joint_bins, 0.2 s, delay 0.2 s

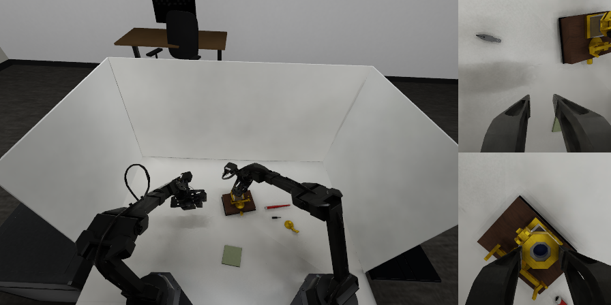R joints 30 33 -5 6 49 -28, 446 -9 95, 14 20 -97, 82 -57 0, 46. L joints -8 1 38 -28 41 10, 332 178 144, 18 -34 -92, 0 -94 35, 27. Camera -114 69 943, 70 -3 -72, -1 -100 3

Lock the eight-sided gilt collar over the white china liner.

128 126 131 127 125 130 225 128 128 128 128 128 128 98
